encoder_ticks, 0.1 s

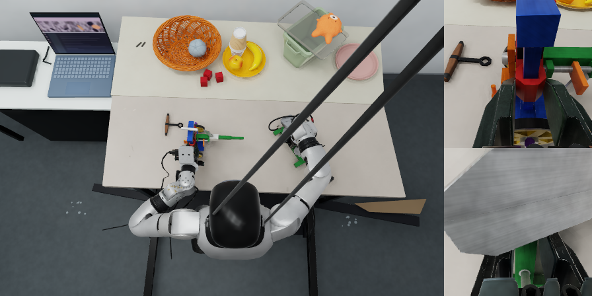R joints -78 -55 71 33 43 70 46, 317 -243 17, 1 0 -100, 49 -87 0, 20. L joints -6 58 -22 -47 -66 21 53, 286 145 83, 94 -5 -35, -4 -100 5, 22. Camera -37 39 1046, 31 0 -95, 1 -100 1
1160,1418,2851,2427,2537,2842,2569,20,1976,2705,1800,1509,1295,2287,2656,22

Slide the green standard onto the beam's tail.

1114,1384,2891,2381,2522,2842,2626,0,1976,2705,1800,1509,1295,2287,2656,0
